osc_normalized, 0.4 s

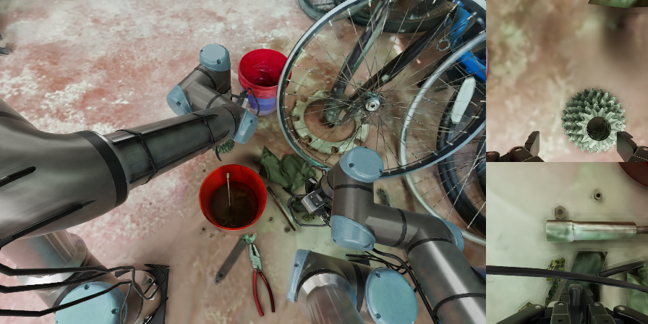R 247 -243 60, -1 0 -100, 88 48 0, 17. L 545 49 65, 0 0 -100, -94 34 0, 88. Camera 81 9 766, 41 -4 -91, -4 -100 2

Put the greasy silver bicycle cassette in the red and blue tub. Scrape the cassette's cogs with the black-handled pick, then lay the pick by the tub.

[0.000, 0.000, 0.000, 0.000, 0.000, 0.000, 1.00, 0.000, -0.011, -0.017, 0.003, 0.002, -0.002, -1.00]
